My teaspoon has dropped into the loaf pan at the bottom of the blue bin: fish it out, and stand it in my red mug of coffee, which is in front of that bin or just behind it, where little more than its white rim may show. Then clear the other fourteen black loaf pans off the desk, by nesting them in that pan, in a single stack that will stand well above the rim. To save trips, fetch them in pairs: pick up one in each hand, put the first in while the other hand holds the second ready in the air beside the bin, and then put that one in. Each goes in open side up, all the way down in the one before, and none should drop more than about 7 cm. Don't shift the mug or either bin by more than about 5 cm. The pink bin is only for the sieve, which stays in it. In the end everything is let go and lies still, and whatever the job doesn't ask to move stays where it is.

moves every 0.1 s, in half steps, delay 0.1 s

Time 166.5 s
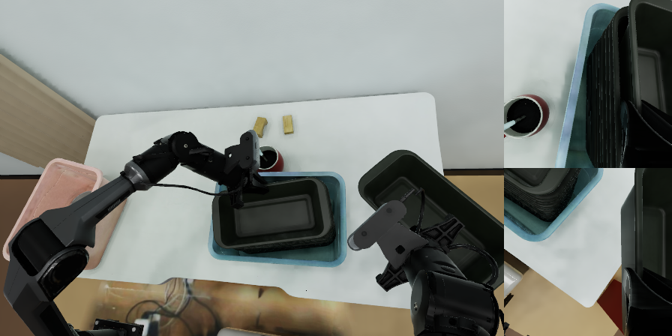C564 R531649273503590544575469559007 L467666304558580487508478403007

L504492500
L503492501
L503492501
L503494501
L503494501
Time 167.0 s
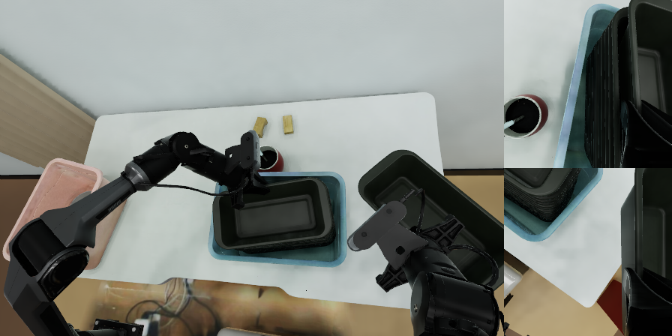C564 R531649273503590544575469559007 L467666304558580487509477403007

L503494501
L501494502
L501494502
L501496502
hold
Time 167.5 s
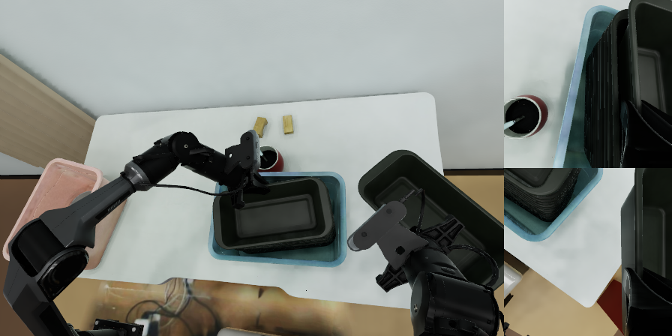C564 R531649273503590544575469559007 L467665304558580487509477403007

hold
hold
R481500502502492499494 L500500500501500502531
R464500504502482499494 L499500498501500502531
R441500506502472499494 L494480492501502502522
R427498509502466499494 L490464483
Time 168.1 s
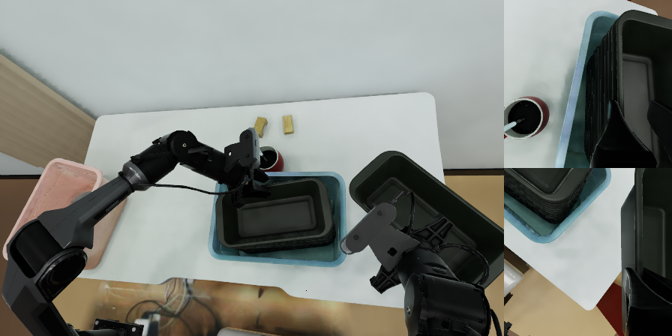C564 R525649273498590544569469565007 L468663304559580488510478403037

R442498508502474499494 L488470484
R449498509502476499494 L461478479
R448496512502474499494 L435486476498502505500
R444496513504472498494 L418490473496502506500
R442496517504472498494 L406500481498502505500
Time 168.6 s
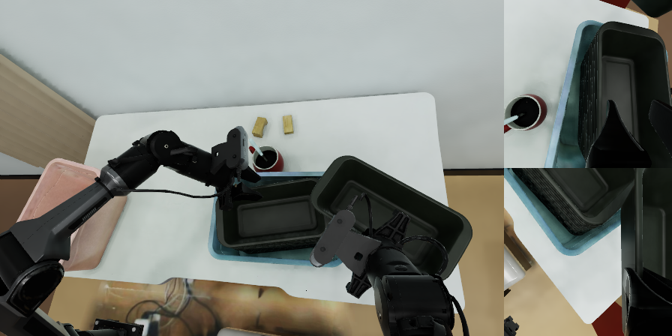C564 R513650273489590542556470577007 L463654301560579489510479403037

R441494520504472498494 L405508483
R439494520504472498494 L404516484
R459494517504480498494 L431516486
R459496517504480498494 L430516485497502504500
R451496519504476498494 L423514484495502504500
